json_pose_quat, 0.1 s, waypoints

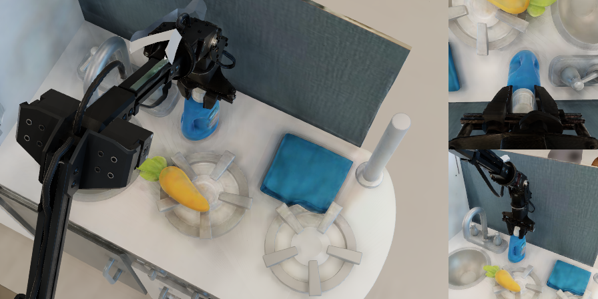R 393 2 110, 0 2 -100, 6 100 2, 24. Camera 38 -194 973, 32 14 -94, 41 -91 0
{"arm": {"position": [0.393, 0.002, 0.110], "rotation": [0.002, -0.030, -0.999, -0.011], "gripper": 0.024}}

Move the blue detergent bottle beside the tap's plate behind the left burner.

{"arm": {"position": [0.393, 0.002, 0.105], "rotation": [0.009, -0.022, -1.000, -0.002], "gripper": 0.000}}
